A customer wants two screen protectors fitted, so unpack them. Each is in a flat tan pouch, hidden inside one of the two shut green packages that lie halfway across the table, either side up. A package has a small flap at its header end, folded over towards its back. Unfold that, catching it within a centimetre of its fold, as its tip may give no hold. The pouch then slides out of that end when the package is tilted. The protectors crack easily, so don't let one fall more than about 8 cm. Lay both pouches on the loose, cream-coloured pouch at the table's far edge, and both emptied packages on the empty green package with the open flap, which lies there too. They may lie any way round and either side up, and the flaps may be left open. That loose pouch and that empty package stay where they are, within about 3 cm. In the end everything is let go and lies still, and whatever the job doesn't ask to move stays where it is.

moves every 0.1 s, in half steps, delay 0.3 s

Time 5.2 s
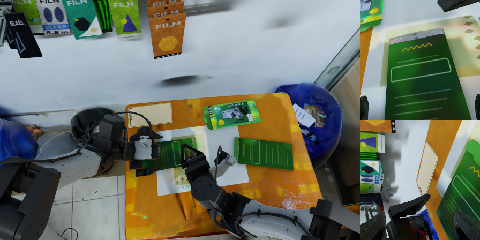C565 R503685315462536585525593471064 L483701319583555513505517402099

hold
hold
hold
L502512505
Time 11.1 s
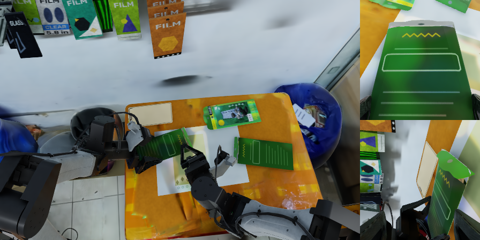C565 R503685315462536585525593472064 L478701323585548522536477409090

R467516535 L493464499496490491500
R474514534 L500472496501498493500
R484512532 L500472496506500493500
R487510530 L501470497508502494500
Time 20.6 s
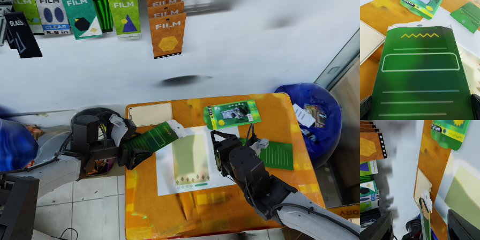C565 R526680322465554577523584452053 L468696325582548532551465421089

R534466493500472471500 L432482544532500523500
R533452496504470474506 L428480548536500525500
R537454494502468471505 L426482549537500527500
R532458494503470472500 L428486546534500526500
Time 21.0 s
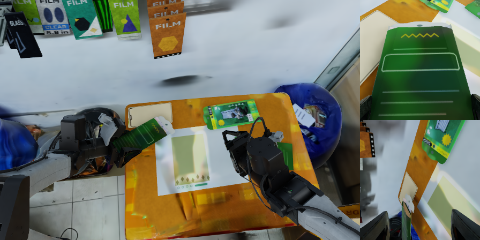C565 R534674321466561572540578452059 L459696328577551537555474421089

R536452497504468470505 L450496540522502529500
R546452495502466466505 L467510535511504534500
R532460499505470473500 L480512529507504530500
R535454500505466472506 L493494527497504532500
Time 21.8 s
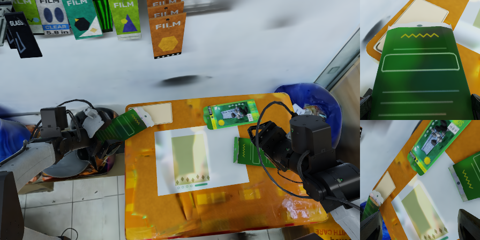C565 R552661318473575561570559459072 L444696335564564542560493420089

R563454502499456454505 L513440538492504545500
R565454503499456454508 L516446541489502544500
R566454505497456455506 L517458538483500545500
R568454504496456453508 L519458537483498545500
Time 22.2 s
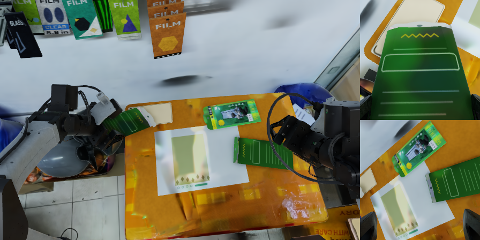C565 R564651315481582554585541468082 L448686337552580531558494419089

R571454505496458453505 L523454540484498542500
R575456505496458452507 L524450542486498542500
R579456506493460451505 L524452544486498542500
R554478508494468463500 L516472535494498531500
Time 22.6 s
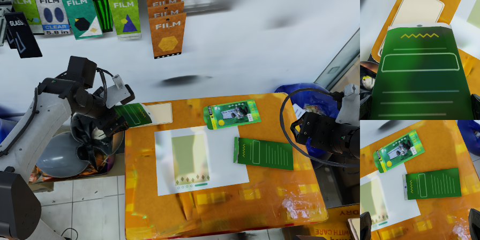C565 R576641314490586549596522482092 L452677341535592518556495418089

R529496511496478476500 L505492526502498519500
R510510508494486487500 L494502511501498513500
R509512509495492494500 L496504506500498509500
R506512508494496496500 L498506505501500508500
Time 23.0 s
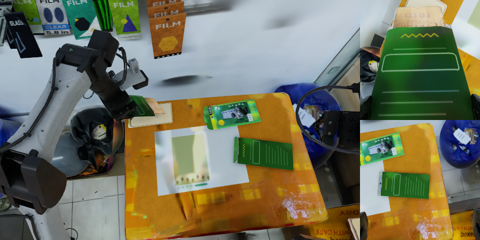C565 R586633313499588548600503496098 L457669346521597510556497417089

R506514508495498498500 L500506504499500507500
R503510507 L501506502
R502506504 L503504501
R501504502
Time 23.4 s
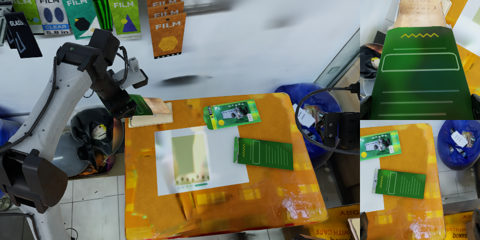C565 R587633313500588548600499501098 L456669347518598511558499418089

hold
hold
hold
hold
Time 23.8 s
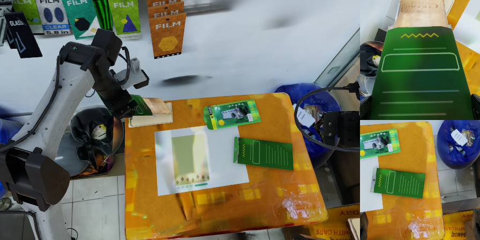C565 R587634314501589546600498502098 L456669347516598511557500418089

L502494499
L502486499
L497490499504500498500
L495496498
L487502491504500494500
L478504481503500492500
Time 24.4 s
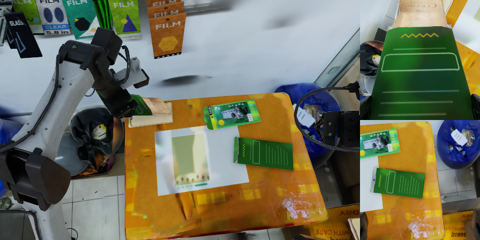C565 R587634314501589546600498502098 L456668347515598510557500418089

L472496473508500488500
L468486473511500486500
L461488467510502484500
L460492465512504483500
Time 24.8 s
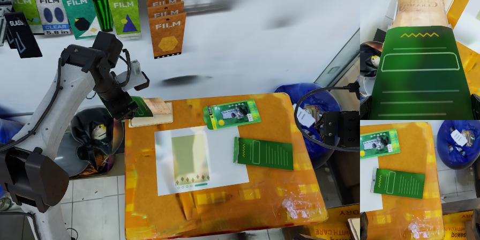C565 R587634314501589546600498502098 L456671347517598511558499418089

L458496462511504482500
L459498459511506482500
L456500456511506482500
L455502454513506481500
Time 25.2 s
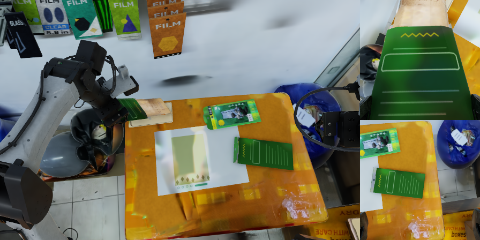C565 R587634314501589546600498502098 L451672344521596516559500419089

L451506450513506481500
L450508448515508480500
L450510448515508480500
L453510449516510482500
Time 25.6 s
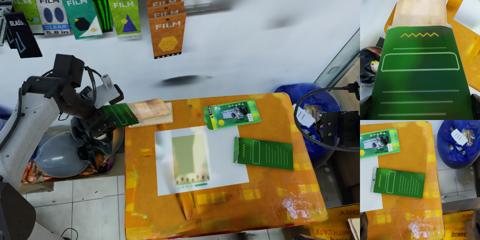C565 R587634314501589546600498502098 L442674338529593521560500420089

L472504462511510486500
L478500466512510488500
L477500469512508488500
L475500465512508488500
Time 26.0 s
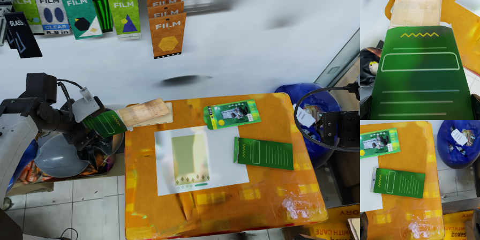C565 R587634314501589546600498502098 L433677331535590526561499421089

L479496472511508491500
L487496477511508491500
L490496478511508491500
L491498476509506491500
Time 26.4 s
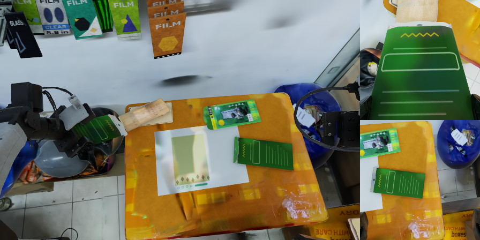C565 R587634314501589546600498502098 L427679327539588528560498420089

L490496478510506493500
L492496477508506494500
L490498478507504492500
L495498478507504492500
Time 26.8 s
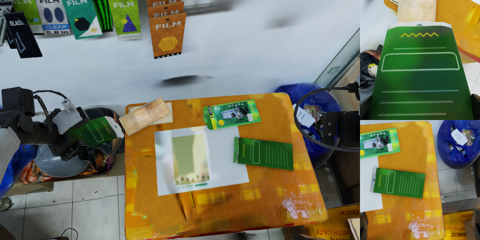C565 R587634314501589546600498502098 L424679325542586529559499419089

L500498480506504493505
L505496482506504495500
L506494484505504496500
L504496485505504496500
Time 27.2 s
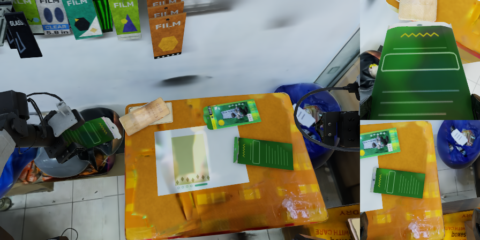C565 R587634314501589546600498502098 L422679324543585530559499419089

L505496487505502496500
L504496489505502496500
L502498495
hold
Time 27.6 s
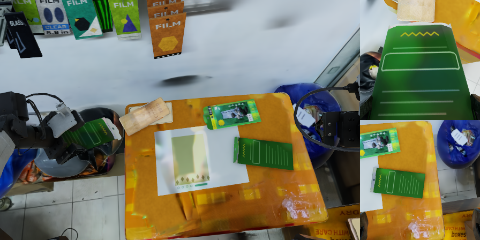C565 R587634314501589546600498502098 L422679323544585531558499419088

hold
hold
hold
hold
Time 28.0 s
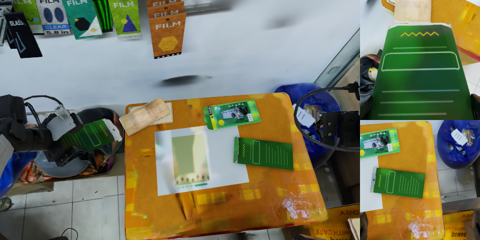C565 R587634314501589546600498502098 L423679322545583531557499418088

hold
hold
L515498504499502498500
L531498510
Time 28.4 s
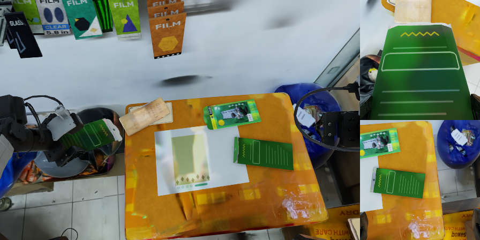C565 R587634314501589546600498502098 L423679322546583532557500418088

L556496516502504495500
L580496521500506491500
L562498511498502490500
L564500510495502489500
L571504516497502488500
L591506520497506488500
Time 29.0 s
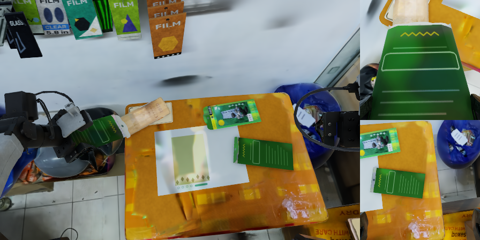C565 R587634314501589546600498502098 L430678325548581533554503416088

L569512511493502490500
L566522510489502490500
L572528513491502489500
L587532518491504489500
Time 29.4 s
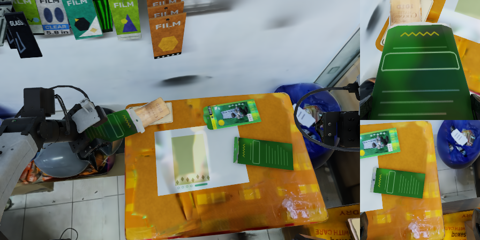C565 R587634314501589546600498502098 L441677329553578534550505413088

L567528507487502491500
L565528508487502491500
L571526516491502491500
L588528519493506490500
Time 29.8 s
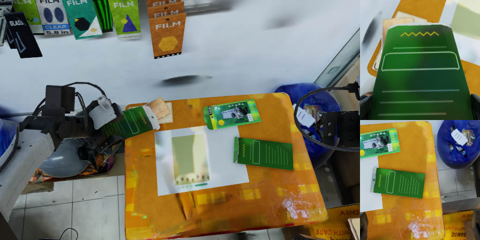C565 R587634314501589546600498502098 L452679332557575533546504412088

L567524511490502493500
L567520516492502493500
L573514526496502491500
L588516530498506490500
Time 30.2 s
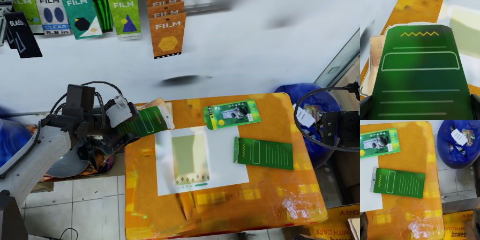C565 R587634314501589546600498502098 L463682335562572531543502410088

L570510523497504493500
L571506525499502492500
L578504532500504491500
L593508535500506489500
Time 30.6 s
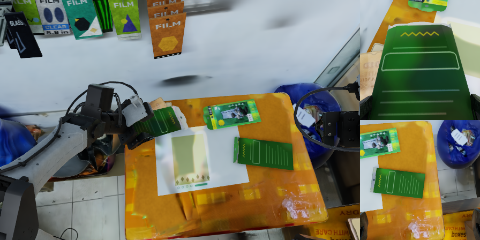C565 R587634314501589546600498502098 L473686337565570528540500408088

L571510525497504493500
L570510523497504493500
L579508530500504491500
L596510533501506488500
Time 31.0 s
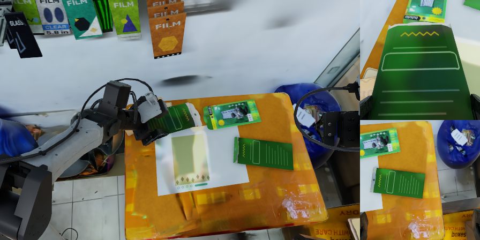C565 R587634314501589546600498502098 L483687341569567528537501407088

L575514521497504493500
L573514520497504493500
L580510527499504492500
L596512533500508489500
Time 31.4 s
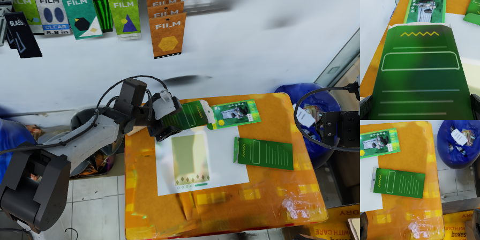C565 R587634314501589546600498502098 L495689345573563526533500405088

L577514520499506492500
L574516519499506492500
L581514524499506492500
L597514529500506491500
